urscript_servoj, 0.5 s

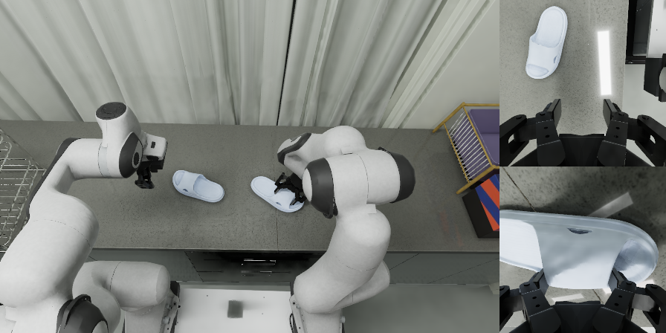R joints 16 12 -12 -146 44 139 -50, 384 -197 48, -20 41 -89, -51 -82 -26, 69. L joints -2 -40 -1 -154 -2 114 46, 335 268 305, 0 -3 -100, -100 4 -1, 50. Camera -149 -36 1182, 51 -2 -86, -1 -100 1
servoj([0.2765, 0.2169, -0.2013, -2.5483, 0.7666, 2.4190, -0.8750]) # right
rq_move(49) # right
servoj([-0.0267, -0.6905, -0.0134, -2.6816, -0.0402, 1.9962, 0.7991]) # left
rq_move(104) # left

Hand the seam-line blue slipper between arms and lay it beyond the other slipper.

servoj([0.4042, 0.1021, -0.0828, -2.4420, 0.5127, 2.2254, -0.7602]) # right
rq_move(167) # right
servoj([-0.2996, -0.2926, 0.1746, -2.6333, -0.7488, 2.2681, 1.1417]) # left
rq_move(172) # left
